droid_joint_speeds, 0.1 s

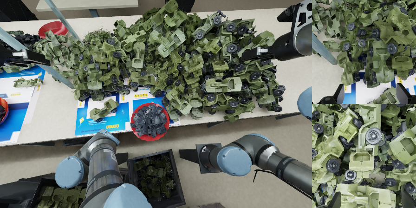R joints -71 -54 -113 -77 80 16, 381 -404 415, 46 -2 -89, 0 -100 2, 88. L joints -44 -54 -110 -85 69 41, 379 409 429, 49 -1 -87, 2 -100 2, 78. Camera 70 2 759, 37 -4 -93, -6 -100 2

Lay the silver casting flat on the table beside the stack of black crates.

[0.00, 0.00, 0.00, 0.00, 0.00, 0.00, 0.00, -0.36, 0.31, -0.44, 0.07, -0.08, 0.03, 0.29]
